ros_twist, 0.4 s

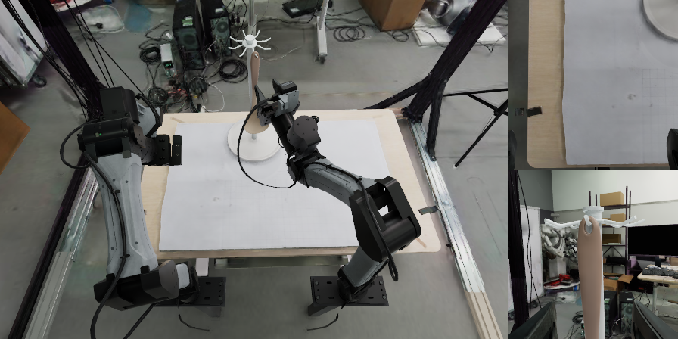R 453 6 352, 86 41 30, 43 -91 0, 50. L 270 273 312, 48 0 -88, 2 -100 1, 98. Camera -128 35 897, 51 1 -86, 0 -100 -1

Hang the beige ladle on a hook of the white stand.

right_twist: {linear: {x: -0.001, y: -0.003, z: 0.000}, angular: {x: 0.00, y: 0.00, z: 0.00}}
right_gripper: {position: 0.050}
left_twist: {linear: {x: 0.000, y: 0.000, z: 0.000}, angular: {x: 0.00, y: 0.00, z: 0.00}}
left_gripper: {position: 0.098}
